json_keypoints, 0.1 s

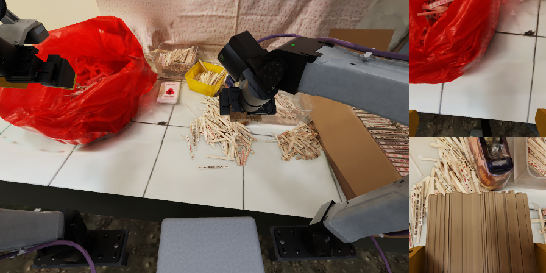R 306 -121 205, 59 -6 -81, -2 -100 6, 85. L 270 340 301, 46 -2 -89, -2 -100 1, 93. Camera -78 10 548, 63 -4 -78, -3 -100 3
{"right": {"points": [235.3, -114.0, 301.7, 306.8, -69.1, 201.5, 304.5, -173.6, 207.8]}, "left": {"points": [214.9, 343.3, 408.1, 268.6, 284.0, 302.3, 271.3, 397.0, 300.7]}}

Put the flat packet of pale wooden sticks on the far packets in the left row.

{"right": {"points": [237.7, -156.5, 319.2, 310.2, -124.9, 223.5, 310.9, -188.4, 224.1]}, "left": {"points": [214.9, 343.3, 408.1, 268.5, 284.0, 302.3, 271.3, 396.9, 300.7]}}
